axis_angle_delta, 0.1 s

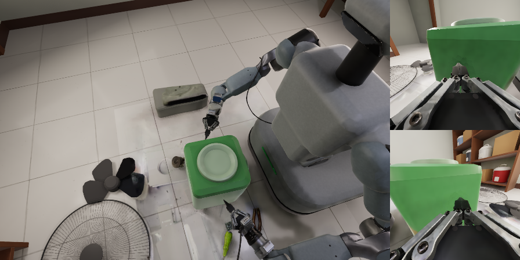R 329 -185 279, 55 83 -6, 83 -55 1, 0. L 346 137 278, 35 -94 -5, -94 -35 0, 0. Camera 523 267 1218, -14 -48 -87, -96 29 0

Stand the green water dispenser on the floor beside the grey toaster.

right position: -0.3 2.2 -0.1; rotation: 0.63 0.02 0.77 0.5
left position: -0.2 -1.9 0.2; rotation: -0.50 -0.18 -0.85 0.5
